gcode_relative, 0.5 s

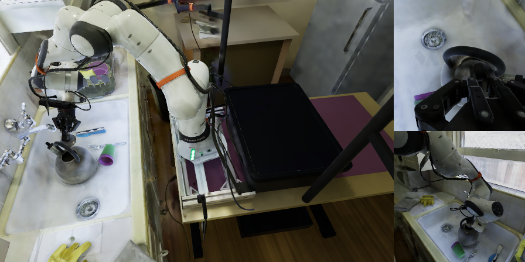R 584 -169 229, 24 61 -76, 94 -34 2, 17. Camera 81 607 1058, -11 -64 -76, -99 17 0

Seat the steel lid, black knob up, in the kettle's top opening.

G91 G1 X0.6 Y-0.6 Z-1.2 A0.0 B-0.1 C0.0 S0.4
